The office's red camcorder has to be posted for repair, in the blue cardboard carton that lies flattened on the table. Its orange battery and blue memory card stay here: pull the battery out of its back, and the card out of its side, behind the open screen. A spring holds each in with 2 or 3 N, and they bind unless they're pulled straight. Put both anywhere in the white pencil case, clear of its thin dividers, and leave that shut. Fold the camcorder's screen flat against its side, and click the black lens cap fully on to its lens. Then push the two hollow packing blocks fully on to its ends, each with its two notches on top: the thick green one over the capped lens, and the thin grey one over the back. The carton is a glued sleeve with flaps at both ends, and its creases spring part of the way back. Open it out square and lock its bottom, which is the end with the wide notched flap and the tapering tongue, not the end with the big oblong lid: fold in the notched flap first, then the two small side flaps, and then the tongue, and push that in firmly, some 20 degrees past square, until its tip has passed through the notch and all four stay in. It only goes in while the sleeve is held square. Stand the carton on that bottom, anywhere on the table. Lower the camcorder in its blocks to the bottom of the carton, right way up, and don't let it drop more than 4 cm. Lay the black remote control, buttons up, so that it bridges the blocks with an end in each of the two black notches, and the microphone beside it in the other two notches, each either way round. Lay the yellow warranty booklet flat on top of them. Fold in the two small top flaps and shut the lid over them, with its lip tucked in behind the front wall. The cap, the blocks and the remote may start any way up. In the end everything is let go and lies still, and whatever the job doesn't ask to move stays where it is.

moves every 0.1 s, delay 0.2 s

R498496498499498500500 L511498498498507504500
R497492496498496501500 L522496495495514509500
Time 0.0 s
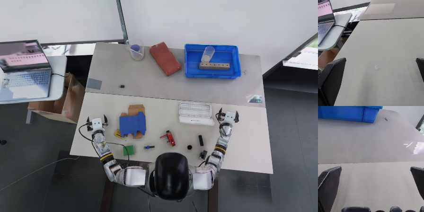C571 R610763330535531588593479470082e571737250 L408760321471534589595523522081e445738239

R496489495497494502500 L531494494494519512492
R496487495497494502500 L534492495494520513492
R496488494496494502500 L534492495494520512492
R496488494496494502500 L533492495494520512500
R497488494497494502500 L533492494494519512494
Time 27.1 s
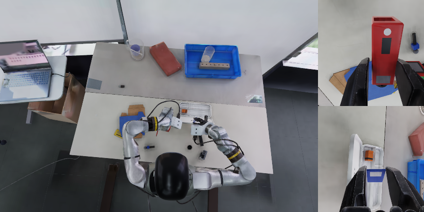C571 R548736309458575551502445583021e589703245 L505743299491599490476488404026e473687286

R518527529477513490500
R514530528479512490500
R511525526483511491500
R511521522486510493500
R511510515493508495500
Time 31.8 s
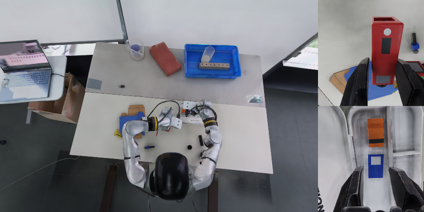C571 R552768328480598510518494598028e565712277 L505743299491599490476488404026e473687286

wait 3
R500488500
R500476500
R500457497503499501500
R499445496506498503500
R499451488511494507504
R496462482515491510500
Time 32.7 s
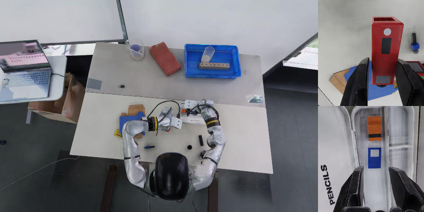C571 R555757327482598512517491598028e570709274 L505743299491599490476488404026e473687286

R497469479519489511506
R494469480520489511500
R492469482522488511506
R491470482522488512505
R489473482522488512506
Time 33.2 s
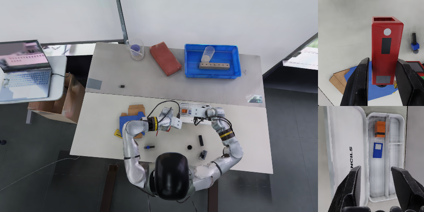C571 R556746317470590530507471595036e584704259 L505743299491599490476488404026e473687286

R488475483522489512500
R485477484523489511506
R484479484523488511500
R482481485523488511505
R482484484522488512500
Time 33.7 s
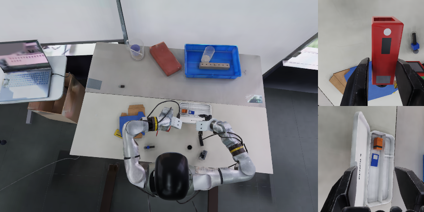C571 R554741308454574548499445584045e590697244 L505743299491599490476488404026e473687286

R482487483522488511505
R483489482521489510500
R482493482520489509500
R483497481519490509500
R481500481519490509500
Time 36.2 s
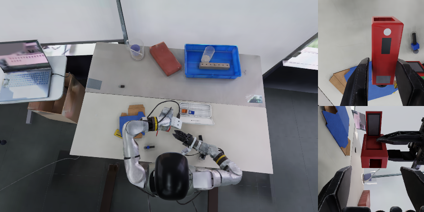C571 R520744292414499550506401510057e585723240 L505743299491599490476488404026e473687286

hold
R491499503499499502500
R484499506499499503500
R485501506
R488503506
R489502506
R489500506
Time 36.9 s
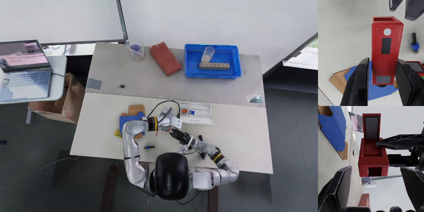C571 R515744294413497549509401510057e583726242 L505743299491599490476488404026e473687286

R494500504
R495500504
R494500504
R492500504
R493500504
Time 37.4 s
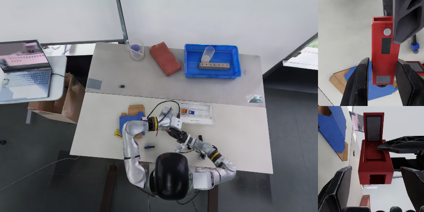C571 R512744297413497550509401510057e582728244 L505743299491599490476488404026e473687286

R493499504
R496499503
R498499502
R499500501500500501460
R499500500500500501460
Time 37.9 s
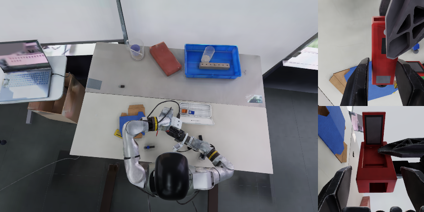C571 R509744298413497550509401510057e580729245 L505743299491599490476488404026e473687286

R499499500500500501460
R499499500500499500461
R499499500500500500461
R500499500500500500461
hold
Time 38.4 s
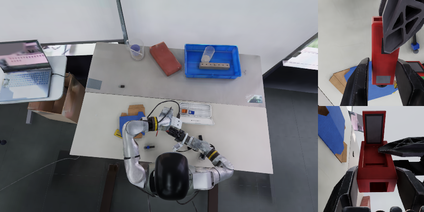C571 R509744298413497550509401510040e580730245 L505743299491599490476488404026e473687286

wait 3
L500500500500501500515
L500500500500501500515
L500500501500500500513
hold
hold
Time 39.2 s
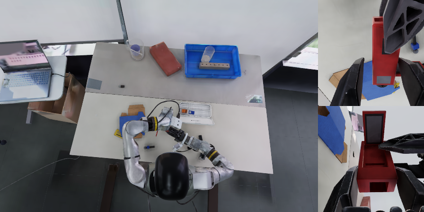C571 R509744298413497550509401511040e580729245 L505743299491599490476488404039e473687286

hold
hold
L500488498500500500526
L500476496500500500526
L486480499500500500515
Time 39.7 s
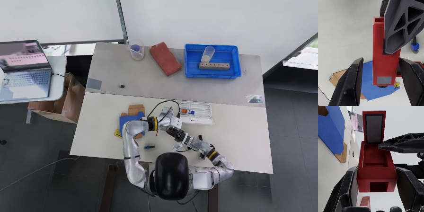C571 R509744298413497550509401510040e580729245 L505742299491599490476488404050e472687286

L471492501
L465501503
L477513500e484498495
L489521497e495503500
L498521494
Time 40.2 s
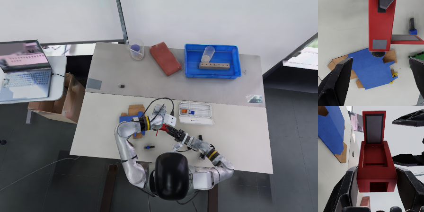C571 R509744298413497550509401510040e580729245 L495737301491599492477490403065e466683284

L502516496
L511509496
L517505495
L521502498
L520502501
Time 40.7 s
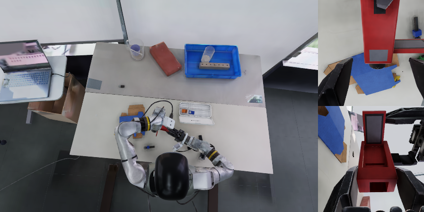C571 R509744298413497550509401510040e580729245 L498744299490599490474488404065e467685285

L513501502
L510501505
L509501507
L510501508
L506501508
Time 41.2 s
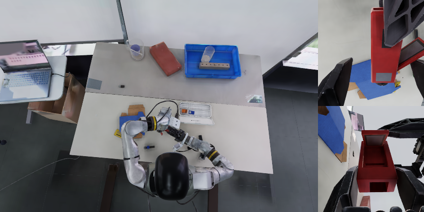C571 R509744298413497550509401510040e580729245 L504744300491599490476488404065e473686286

L503501509
L502501509
L502501510
L501501509
L500501506
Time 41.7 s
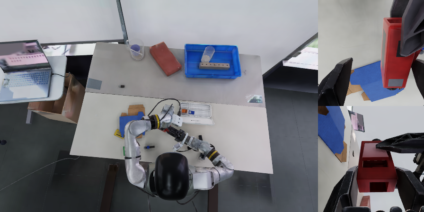C571 R509744298413497550509401510040e580729245 L507744303491599489476487404065e476687286

L499502503
L499501502
L499501502e502497499
L499501502
L499501502
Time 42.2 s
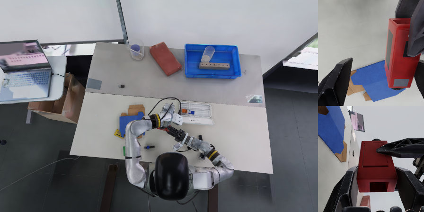C571 R510744298414497550509401510040e580729245 L507744304491599489475487404065e477687286

L499501502
L499500502
L500500502
hold
hold
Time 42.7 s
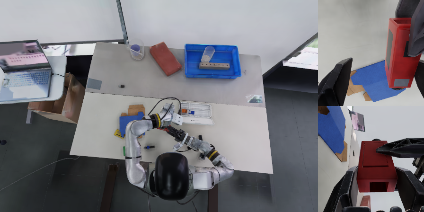C571 R510744298414498550509401511040e580729245 L507745304491599489476487404066e477686286

hold
hold
L500486499501499498500
L500472497502499496500
R499502499 L499473499502497489500
R500506499 L500483501502496483500
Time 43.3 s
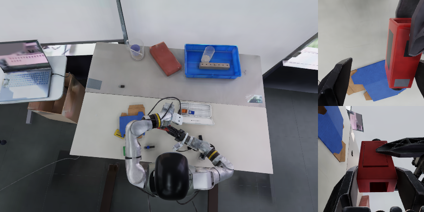C571 R509742299414494550511401509040e580729245 L506741305492599491476489403066e475685285

R501505499 L503493502502496479494
R502502503 L503498499501497479494
R511500499503498493490 L506501499501497478500
R519498494505494486490 L507501499502497478500
R524495489507491481490 L511503499502498478500
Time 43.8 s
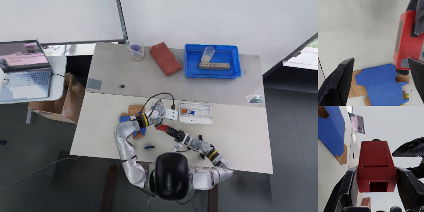C571 R510744297413499549507401511040e582727245 L504737309520598498486501401061e462686283

R523491489507491481490 L513504499503498478500
R521492489507491481490 L517506500503498477500
R521492490507490482490 L519507500503498477500
R519493491507490482490 L524509500504498476495
R519495492507491481490 L526511500504497476495
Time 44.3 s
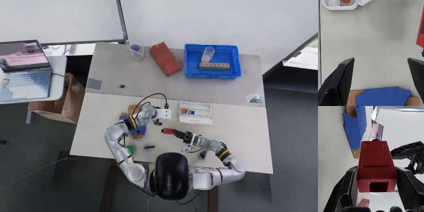C571 R520744291410523536476403502040e588714244 L507743311548588505496508400061e452695281

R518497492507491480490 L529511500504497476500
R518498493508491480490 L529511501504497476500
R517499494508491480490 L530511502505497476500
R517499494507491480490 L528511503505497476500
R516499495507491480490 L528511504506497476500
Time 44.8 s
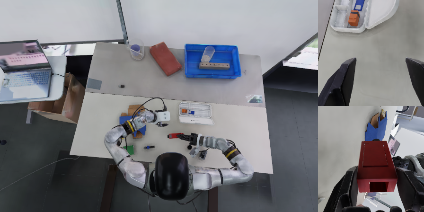C571 R528743286416548525448415488040e590702243 L516753312572568514508512401056e449709278

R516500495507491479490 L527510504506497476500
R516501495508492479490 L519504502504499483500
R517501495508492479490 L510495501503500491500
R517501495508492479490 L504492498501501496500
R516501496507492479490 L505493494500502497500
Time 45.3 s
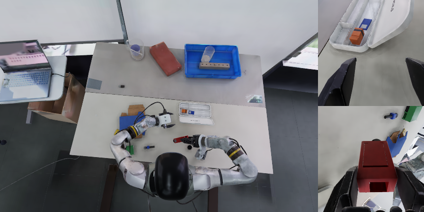C571 R534744281431570519428436472040e590694243 L524759314585547523518515403056e452721275

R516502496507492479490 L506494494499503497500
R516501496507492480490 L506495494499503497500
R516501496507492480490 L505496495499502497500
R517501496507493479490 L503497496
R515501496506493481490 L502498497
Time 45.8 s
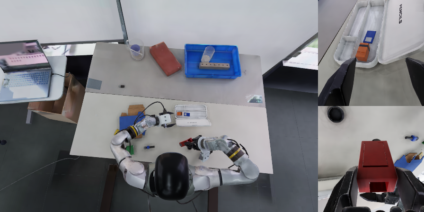C571 R540745278453587517418464455040e589691243 L524758314586546522517515403056e452721275

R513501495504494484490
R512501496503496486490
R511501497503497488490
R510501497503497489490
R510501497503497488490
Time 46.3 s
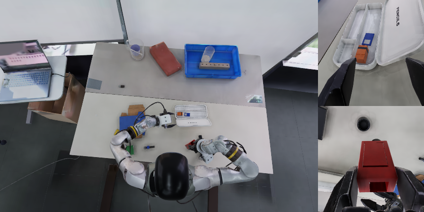C571 R545745275473594519418489444040e589691245 L525757313587545521517515402056e452722275

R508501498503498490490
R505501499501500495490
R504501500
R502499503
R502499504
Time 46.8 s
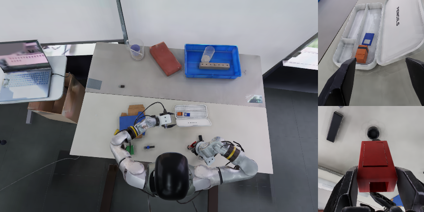C571 R547746273483596521420499439040e589691247 L525757313587545522517515402056e452722275

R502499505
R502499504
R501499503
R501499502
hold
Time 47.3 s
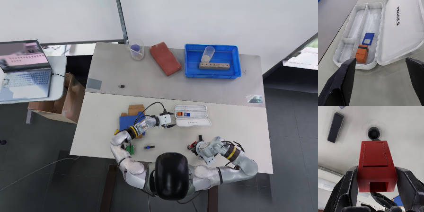C571 R547746274484596521420500440040e589691246 L525758313587545522517515402056e452722275

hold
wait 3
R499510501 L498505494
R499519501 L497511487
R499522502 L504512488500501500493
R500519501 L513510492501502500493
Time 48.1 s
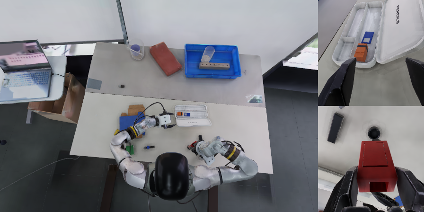C571 R547748274483596521419499442040e589693247 L524759312587545522518514403056e452722275

R500515501 L517509497501501501492
R500514500 L517509498
R499509500 L514506502
R500505499 L511503506
R500502499 L506495512499498501490
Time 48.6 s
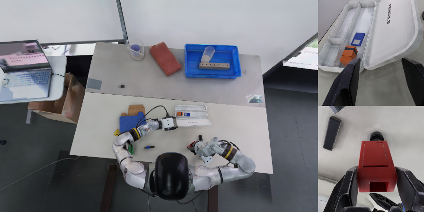C571 R547755275484596522419500442040e589697248 L530762309587544521517513402046e455725275

R500501498 L503489514497496501490
L501486518495494500489
Re500506500 L501488520495494499493
Re500507500 L501493522495493499500
L501496523495493499500
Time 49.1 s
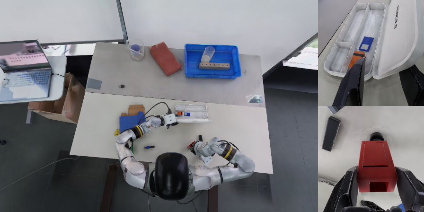C571 R547755274484596522419500442040e589698248 L532759315586546524522510403032e458724277

R500498502 L502502515496494499508
L501506506497496500508
L502509500498497500512
L503511498498497500508
L503513499496496499520
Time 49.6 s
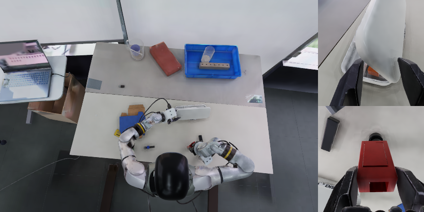C571 R547755274484596522419500441040e589699248 L532760321584547529531504405041e461724278

L504513500496495499517
L504511500496494499520
L504509500496494499512
L503508500496494499510
L502508500496494499505
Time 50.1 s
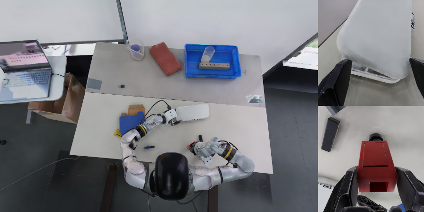C571 R547755274484596522419500441040e590699248 L533766321582548533538498408071e463727277

L501504499498497500500
L502502499
L500500498
L497500498
Re500506501 L494499498
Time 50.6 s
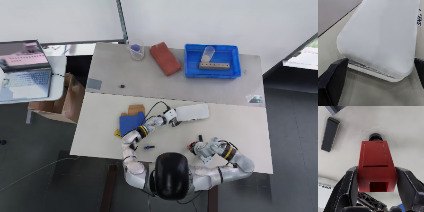C571 R547755274484596522419500441040e590699248 L532768321580548536544495410075e463728276

Re500507501 L495499497
L494496496
R501499502 L494495496
L494495496
L498497495e496503496
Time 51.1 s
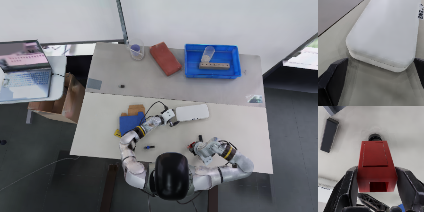C571 R547755274484596521419499441040e590701248 L528767321579549536544495410075e461728276

L498497496e496503496
L497496497
L496495497
L495496496
L498498496
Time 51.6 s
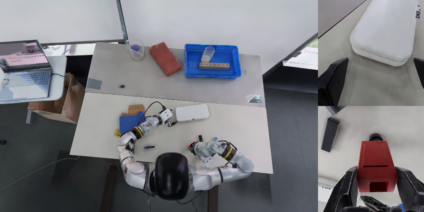C571 R547755274484596522419500441040e590701248 L526766321580548536544494410075e458728274

L500499497
L502500497
L502500498
L502500498
L502500498
L501500498
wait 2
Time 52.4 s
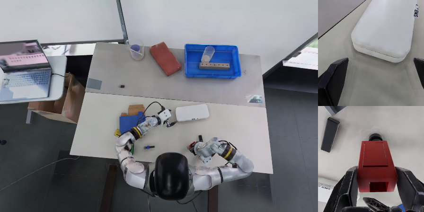C571 R547755274484596522419500441040e590701248 L525765320580548535543494410075e456727274

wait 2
L491489497500501500500
L482477494501502501500
L478469492501503501500
L483474490502510502500
L484481489504516505500
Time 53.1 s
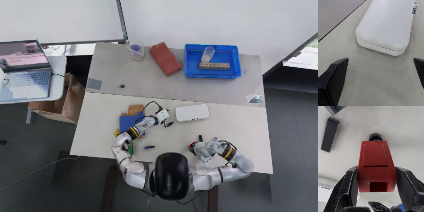C571 R547755274484596522419500441040e590701248 L518761318579550535542497409075e451724273

L482491490506519507500
L482497488506520508500
L483500489506520508500
L482500491507520509500
L481500491507520509500
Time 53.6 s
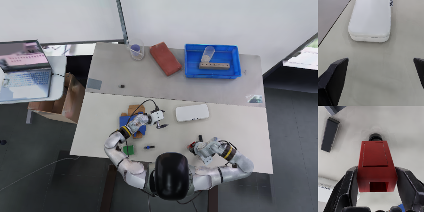C571 R547755274484596522419500441040e590701248 L511756313581556516516504401075e445717272

L481500491507520509500
Re500506501 L480501492507520509500
Re500506501 L480501492507520509500
L479501492507519509500
L479500492506519509500
